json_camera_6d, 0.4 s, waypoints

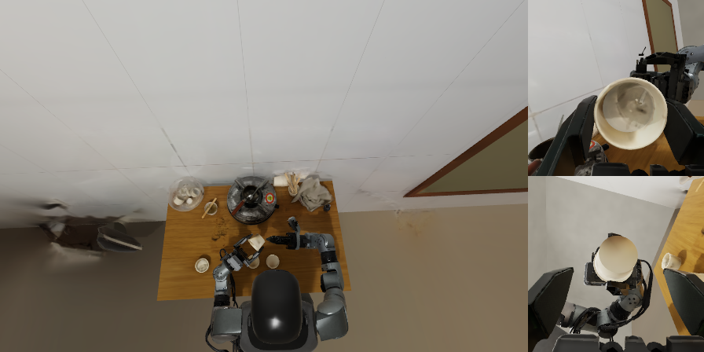R 24 239 966, -99 -7 -11, -12 23 97, 81. L -29 245 951, 75 -65 -6, 65 76 -7, 55. Camera 1166, -1 -42 -91
{"right": {"position": [0.024, 0.239, 0.966], "rotation": [0.041, -0.972, 0.233, -0.121, 0.227, 0.966], "gripper": 0.081}, "left": {"position": [-0.029, 0.245, 0.951], "rotation": [-0.095, -0.013, -0.995, 0.650, 0.757, -0.072], "gripper": 0.055}}

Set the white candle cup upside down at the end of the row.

{"right": {"position": [0.024, 0.233, 0.960], "rotation": [0.048, -0.965, 0.256, -0.157, 0.246, 0.957], "gripper": 0.081}, "left": {"position": [-0.020, 0.245, 0.943], "rotation": [-0.149, 0.039, -0.988, 0.654, 0.753, -0.069], "gripper": 0.027}}
